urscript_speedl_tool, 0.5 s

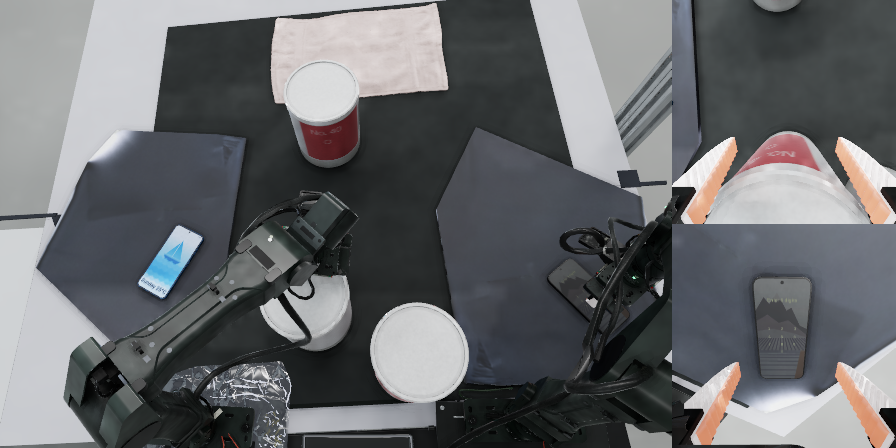R 431 861 214, 0 100 0, 78 0 62, 90. L -101 771 270, -1 91 42, 99 6 -11, 90. Camera 957, -7 92 38, 100 8 0

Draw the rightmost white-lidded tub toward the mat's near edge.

speedl(in_tool([0.000, 0.000, 0.000, 0.00, 0.00, 0.00]), a=5) # right
rq_move(1) # right
speedl(in_tool([-0.034, 0.000, -0.012, 0.00, 0.01, 0.00]), a=5) # left
rq_move(1) # left
